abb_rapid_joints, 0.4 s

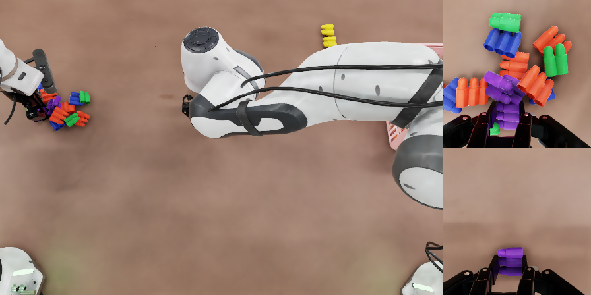R joints 45 49 9 -83 -9 131 56, 432 48 21, 0 0 -100, 3 -100 0, 36. L joints 15 16 -14 -146 12 161 56, 454 533 17, 0 0 -100, -91 -42 0, 36. Camera -2 0 892, 38 1 -93, 3 -100 0
T_ROB_R: MoveAbsJ [45.3,49.3,8.7,-82.6,-8.5,131.3,56.2], vmax, fine, tool0;
T_ROB_R: g_MoveTo 36.1;
T_ROB_L: MoveAbsJ [14.9,15.8,-13.7,-145.6,11.8,160.8,56.1], vmax, fine, tool0;
T_ROB_L: g_MoveTo 36.0;

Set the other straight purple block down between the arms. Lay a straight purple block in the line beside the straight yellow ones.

T_ROB_R: MoveAbsJ [44.6,42.9,9.6,-83.7,-7.4,125.9,55.5], vmax, fine, tool0;
T_ROB_R: g_MoveTo 0.1;
T_ROB_L: MoveAbsJ [18.1,3.4,-18.8,-148.0,3.0,151.2,62.2], vmax, fine, tool0;
T_ROB_L: g_MoveTo 0.3;
